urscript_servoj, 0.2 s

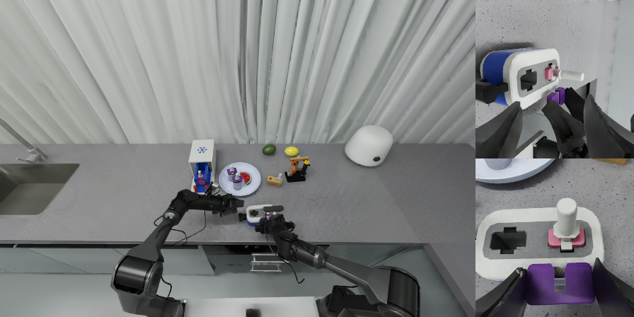R joints 55 77 -49 -51 43 84, 275 -87 85, 69 10 -71, 9 -99 -5, 49. L joints -11 91 -66 -70 61 15, 310 41 140, 13 -86 -49, -3 -50 87, 49. Camera -64 31 822, 69 0 -73, -2 -100 -2
servoj([0.9641, 1.3484, -0.8622, -0.8903, 0.7548, 1.4626]) # right
rq_move(128) # right
servoj([-0.1981, 1.5811, -1.1488, -1.2159, 1.0719, 0.2649]) # left
rq_move(127) # left

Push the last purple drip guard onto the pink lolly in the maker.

servoj([0.9667, 1.3470, -0.8615, -0.9070, 0.7931, 1.4749]) # right
rq_move(237) # right
servoj([-0.1979, 1.5834, -1.1234, -1.2054, 1.0515, 0.5087]) # left
rq_move(125) # left
